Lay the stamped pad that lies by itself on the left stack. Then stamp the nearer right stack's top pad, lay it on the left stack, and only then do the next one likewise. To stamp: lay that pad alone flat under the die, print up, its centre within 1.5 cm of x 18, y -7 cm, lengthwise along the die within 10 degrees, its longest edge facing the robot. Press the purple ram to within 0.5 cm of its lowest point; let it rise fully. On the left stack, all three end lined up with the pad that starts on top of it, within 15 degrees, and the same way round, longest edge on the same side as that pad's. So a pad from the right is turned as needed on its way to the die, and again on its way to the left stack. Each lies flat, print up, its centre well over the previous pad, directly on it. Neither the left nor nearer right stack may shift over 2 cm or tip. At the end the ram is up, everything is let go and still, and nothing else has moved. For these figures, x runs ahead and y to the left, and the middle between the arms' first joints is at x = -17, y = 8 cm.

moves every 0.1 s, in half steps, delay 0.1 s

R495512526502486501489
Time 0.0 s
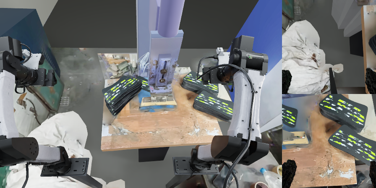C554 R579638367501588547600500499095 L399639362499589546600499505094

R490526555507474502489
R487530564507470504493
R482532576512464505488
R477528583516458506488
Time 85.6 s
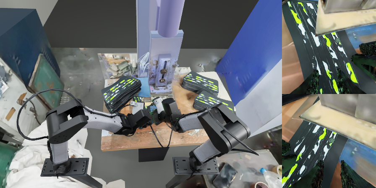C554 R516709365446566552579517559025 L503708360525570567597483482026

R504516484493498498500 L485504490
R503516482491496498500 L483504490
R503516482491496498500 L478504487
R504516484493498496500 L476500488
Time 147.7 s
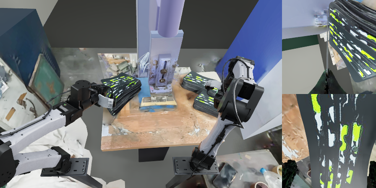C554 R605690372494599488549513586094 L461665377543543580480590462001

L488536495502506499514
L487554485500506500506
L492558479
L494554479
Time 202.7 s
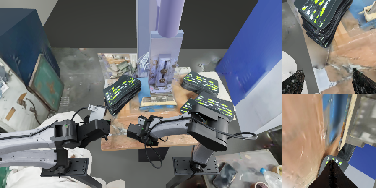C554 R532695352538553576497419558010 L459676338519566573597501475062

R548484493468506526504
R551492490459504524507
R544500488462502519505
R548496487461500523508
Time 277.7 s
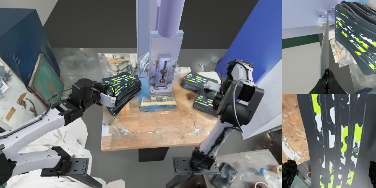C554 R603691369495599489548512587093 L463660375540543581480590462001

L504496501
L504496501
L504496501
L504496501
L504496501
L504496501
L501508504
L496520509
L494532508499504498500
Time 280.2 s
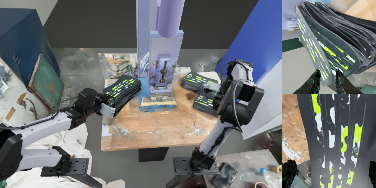C554 R603691369495599489548512587093 L460682372539555574472584453022

L470496444492498500500
L466490439490498503508
L463480434488498503508
L472490435484490496506
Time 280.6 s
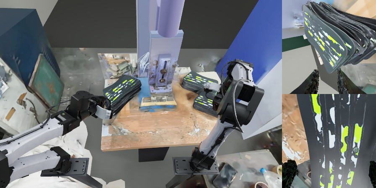C554 R603691369495599489548512587093 L456676365540552575473585455029

L478506442478482487500
L485520452472472481500
L483522461470464475500
L483520467471458471506
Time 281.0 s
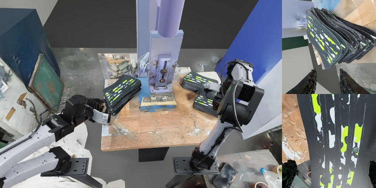C554 R603691369495599489548512587093 L456674359542553574482584450031

L482516472472454468506
L480514474474452466505
L481512476476450465500
L480510479476450465500
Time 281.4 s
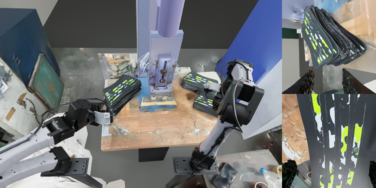C554 R603691369495599489548512587093 L458675354539555574506578438039

L480510481476450465500
L478508481478450465505
L481504483478450467505
L483500482480450466505
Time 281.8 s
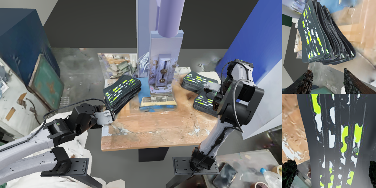C554 R603691369495599489548512587093 L459677350536557574530568434043

L481498483480448466500
L483492484480448464500
L484488486482448464500
L484486488482448464506
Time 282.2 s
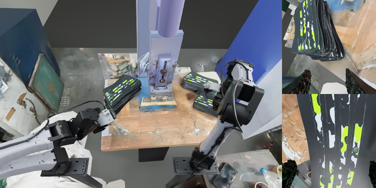C554 R603691369495599489548512587093 L460678347532559574553554435045

L482488486482450466506
L482490486482450466505
L481490484482450466500
L483490484483450467500
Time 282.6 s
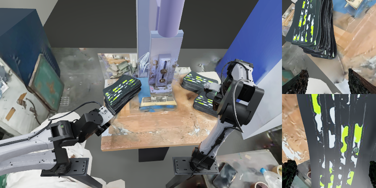C554 R603691369495599489548512587093 L461678344529561574570538440052

L481488484485448467500
L479488485485450469505
L478488487486452471505
L475488492490458478500
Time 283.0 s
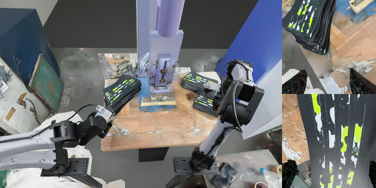C554 R603691369495599489548512587093 L462678340527564572587517453057

L477488492490460480500
L478488489490460480500
L479488491493466483500
L477488498497472490500
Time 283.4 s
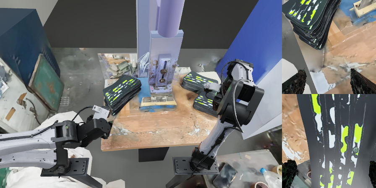C554 R603691369495599489548512587093 L463678337525566571594502465057

L474488503501480498500
L475486507503486503500
L477484506505488505500
L477484506506490507500
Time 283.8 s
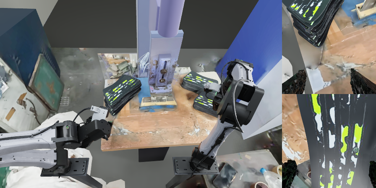C554 R603691369495599489548512587093 L463678337524566571595498470057

L477484506506490507500
L477484506507492509500
L477484506507492509500
L477484506507492509500
L477484506507492509500
L477484506507492509500
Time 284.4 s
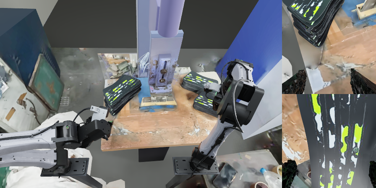C554 R603691369495599489548512587093 L462678337524566571595498470057

L481488505504492507500
L484494502504494505500
L489500499
L491502498
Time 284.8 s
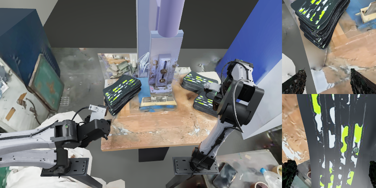C554 R603691369495599489548512587093 L461676338520565574596500473057

L494502500
L494502500
L494502500
L494502500
L494502500
L494502500
L494502500
L496502499
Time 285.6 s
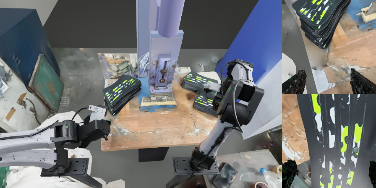C554 R603691369495599489548512587093 L460676338520565574596501474057

hold
hold
hold
hold
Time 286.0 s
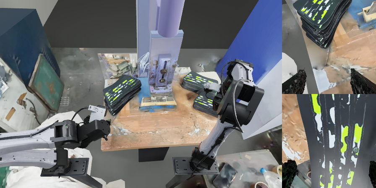C554 R603691369495599489548512587093 L460676338519565574597501474057

R496500501
R495500504
R493502506
R491502507
R495504505
R499508504
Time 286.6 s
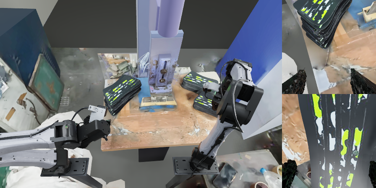C554 R602691370495599489546512588093 L460676338519565574597501474057

R501510502
R501514502
R501516502
R501520502
R501522502
R501524502
R501528502
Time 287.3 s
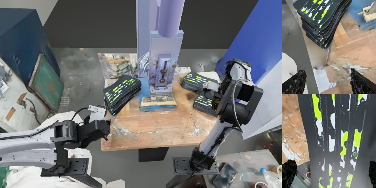C554 R602691370495599489546512588093 L460676338519565574597501474057

R501528502
R501530502
R501530502
R500532500
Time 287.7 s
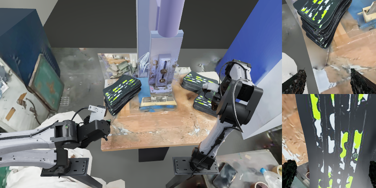C554 R602692370495599490546511588093 L460676338519565574597501474057

R500532500
R501532502
R501530502
R501532502
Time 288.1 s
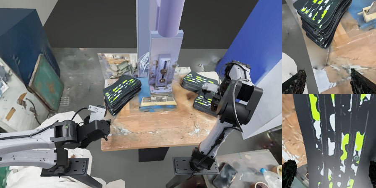C554 R602693370495599490546511588093 L460676338519565574597501474057

R500534500
R500534500
R500536500
R500500500500500500500
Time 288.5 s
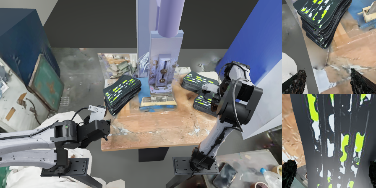C554 R602694370495599490546511588093 L460676338519565574597501474057

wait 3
R500492500
R500482500
R505484509
R509488516498502501500
R512496520
R511508516493504504500
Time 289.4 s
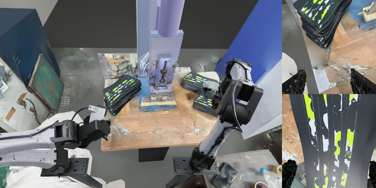C554 R603689373497600494546507588093 L460676338519565574597501474057

R507520509489504505500
R504528501489504505500
R501528498491504505500
R501530496492504502500
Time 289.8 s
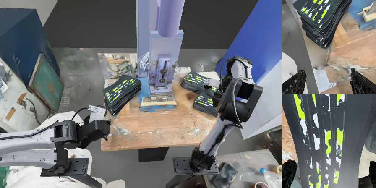C554 R604690375496600492546509588093 L460676338519565574597501474057

R501532496492504502500
R503534495492504502500
R501538496493504504500
R501538496493504504500
R501538496493504504500
R501538496492504502500
R503538495492504502500
R503532497494504502500
R502522501
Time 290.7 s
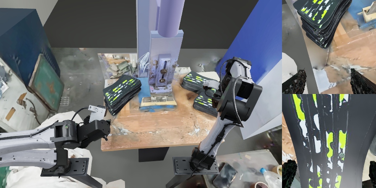C554 R604692374495599490546511588093 L460676338519565574597501474057

R502520501
R502518499
R502518499
R502520499
R502518499
R502520499
R502520499
R502518499
R502518499
R502518499
R502520499
R502520499
R502518499
R502514499
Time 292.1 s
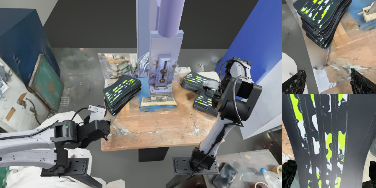C554 R604693375495599490547511588093 L460676338519565574597501474057

R502514499
R502512499
R502510499
R501510498
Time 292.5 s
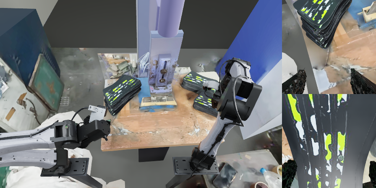C554 R604694375495599490547511587093 L460676338519565574597501474057

R501510498
R501508498
R502506499
R502506499
R502504499
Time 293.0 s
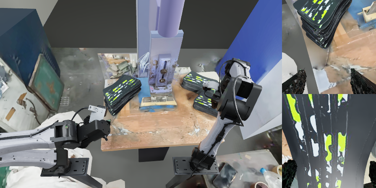C554 R604694374495599489547512587093 L460676338519565574597501474057

hold
hold
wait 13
R500500500500500500489
R500500500500500500489
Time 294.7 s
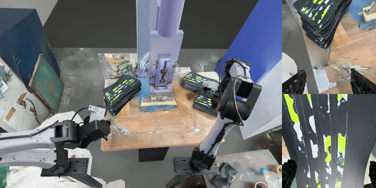C554 R604695375495599489547512587091 L460676338519565574597501474057

R498500499498500501493
R497500497
R497500497
R498498494
R498498494499500502487
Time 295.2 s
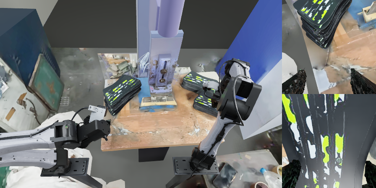C554 R604695375495599490548511587083 L460676338519565574597501474057

R498498494499500502487
R496498495499500502493
R496498493
R496498493
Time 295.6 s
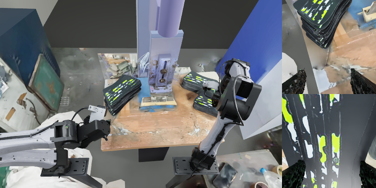C554 R604695375495599490548511587071 L460676338519565574597501474057

R496498493
R496498493
R496498493
R496498493
R496498493
R496498495
R496498495
R496498495
R496498495
R496498495
R496498495
R496498495
R496498495
R496498495
R496498495
R497498497
R497498497
hold
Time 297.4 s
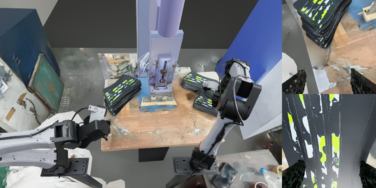C554 R604695375495599490548511587071 L460676338519565574597501474057

R499500498498500501493
R499500498498500501493
hold
R501500504
R502500506
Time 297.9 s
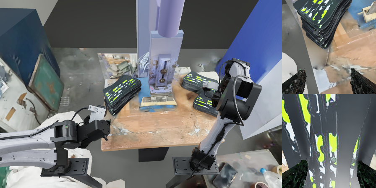C554 R603695374494599488548513587065 L460676338519565574597501474057

R502500506
R502500506502500499493
R502500506502500499493
R502500506
R504500507
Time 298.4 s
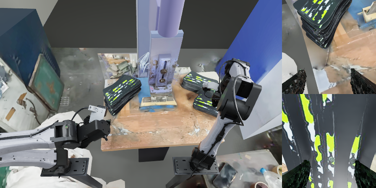C554 R603695374494599488547514587059 L460676338519565574597501474057

R504500507
R504500507
R504500507503500497494
R504500507503500497494
R504500507
R504500507
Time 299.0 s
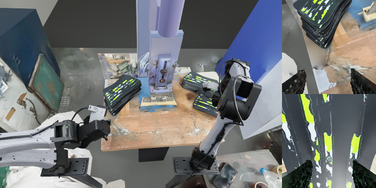C554 R603695374494599488547514587053 L460676338519565574597501474057

R504500507
R504500507
R504500507
R504500507
R504500507
R506500507
R506500507
R503500503
R503500503
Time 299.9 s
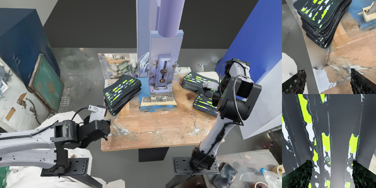C554 R603695374494599488548513587053 L460676338519565574597501474057

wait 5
R501484504
R501468504
R499454498509502489500
R498442492519504480500
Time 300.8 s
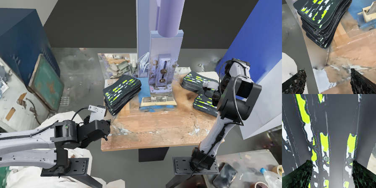C554 R604694375495599489548512587053 L460676338519565574597501474057

R492442477527506470500
R487440477537506461500
R486452479542508455495
R491466482543510455495
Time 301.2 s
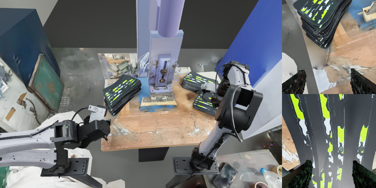C554 R600688367509600500551495586051 L460676338519565574597501474057

R492474479543512455500
R495472481545512454500
R493468483547512452500
R493466483549514451500
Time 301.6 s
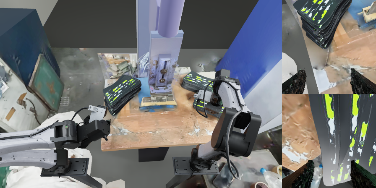C554 R595688359528595514549473583049 L460676338519565574597501474057

R499466488551514453500
R504466491551516453500
R511466503552518455500
R516468512552518455500
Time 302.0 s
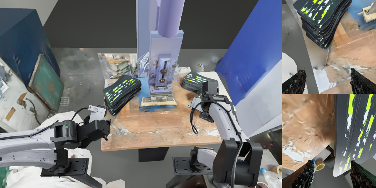C554 R591689353547583529541450576049 L460676338519565574597501474057

R519480517554520454500
R520488519554520456500
R521480523549518466500
R520474528546516473500
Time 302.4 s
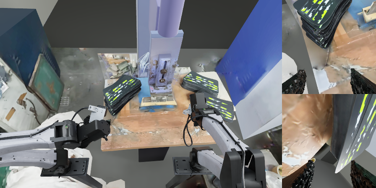C554 R591693351562570537533435569049 L460676338519565574597501474057

R517470533546514477500
R512478528540510481500
R509478525533508485500
R507476527528508490500
